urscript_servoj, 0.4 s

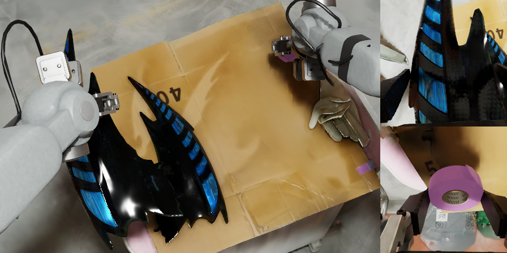R joints 24 57 -104 44 -37 26 -18, 726 -422 87, 48 -13 -87, 28 96 1, 57. L joints -53 -68 101 -86 -153 22 -34, 650 67 285, 46 -11 -88, -19 -98 3, 91. Camera 104 86 1271, 40 -17 -90, -39 -92 0
servoj([0.4239, 0.9990, -1.8185, 0.7710, -0.6417, 0.4492, -0.3228]) # right
rq_move(110) # right
servoj([-0.9301, -1.1942, 1.7691, -1.4931, -2.6767, 0.3845, -0.5977]) # left
rq_move(24) # left

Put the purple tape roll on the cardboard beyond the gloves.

servoj([0.2835, 1.1296, -1.8043, 0.4490, -0.6238, 0.5363, -0.2391]) # right
rq_move(214) # right
servoj([-0.8675, -1.2648, 1.6662, -1.4464, -2.6970, 0.3803, -0.6867]) # left
rq_move(51) # left
